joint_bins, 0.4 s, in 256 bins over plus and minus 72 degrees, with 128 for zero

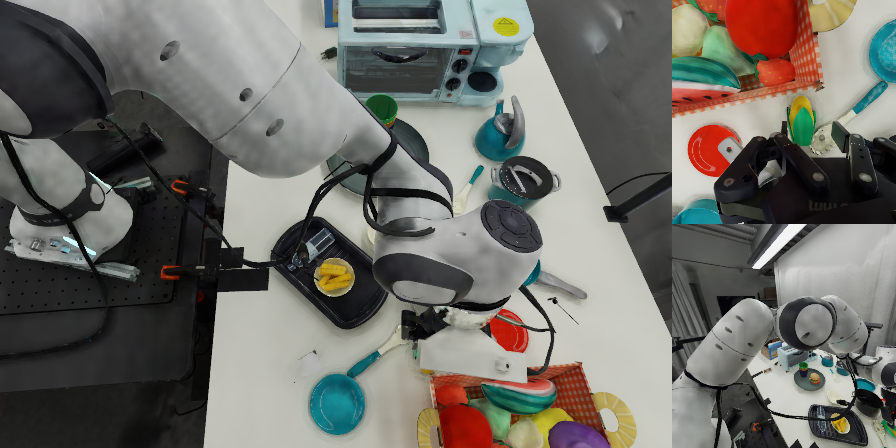R joints -16 46 -7 -91 -10 138 -90, 638 -294 74, -5 -21 -98, -98 21 1, 59. Camera 459 -379 747, 4 45 -89, 100 -8 0

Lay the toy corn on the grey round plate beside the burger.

126 137 128 133 128 132 126 168
